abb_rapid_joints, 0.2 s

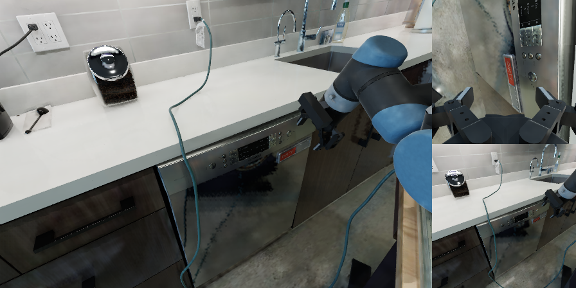R joints -227 -76 160 -202 -83 -102, 353 -144 -64, 40 -26 -88, 74 -48 48, 85. Camera 236 441 285, 53 -65 -55, -81 -59 -9
MoveAbsJ [-227.5,-76.0,160.2,-202.1,-83.2,-102.5], vmax, fine, tool0;
g_MoveTo 84.8;

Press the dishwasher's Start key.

MoveAbsJ [-226.0,-90.7,158.2,-181.8,-85.7,-99.2], vmax, fine, tool0;
g_MoveTo 84.6;
